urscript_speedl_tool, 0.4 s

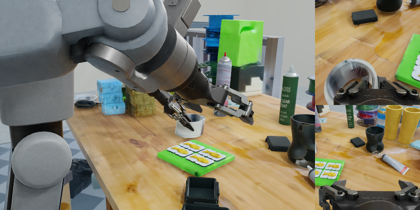R 123 182 560, 54 59 60, 74 1 -67, 103. L 117 376 1045, 67 70 -22, -36 5 -93, 18. Camera 413, 0 27 96, 100 1 0

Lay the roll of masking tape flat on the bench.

speedl(in_tool([-0.002, -0.004, 0.012, 0.04, -0.01, -0.05]), a=5) # right
rq_move(0) # right
speedl(in_tool([0.000, 0.001, 0.001, 0.00, 0.01, 0.00]), a=5) # left
rq_move(143) # left
